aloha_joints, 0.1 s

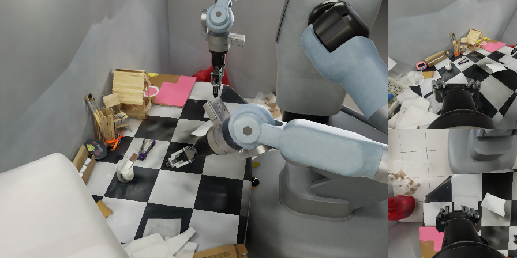R joints -114 -50 48 124 -20 10 -33, 297 -238 43, 0 0 -100, 3 100 0, 47. L joints 107 -47 -63 -136 -28 41 27, 343 269 137, 64 -34 -69, -55 -83 -10, 91. Camera 152 1050 817, 14 -80 -59, -98 -18 0
[1.870, -0.823, -1.100, -2.377, -0.489, 0.720, 0.475, 0.88, -1.996, -0.879, 0.830, 2.168, -0.346, 0.180, -0.571, 0.46]

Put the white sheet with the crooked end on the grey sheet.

[1.839, -0.439, -1.008, -2.338, -0.737, 0.724, 0.282, 0.76, -2.040, -0.887, 0.836, 2.156, -0.352, 0.148, -0.566, 0.27]
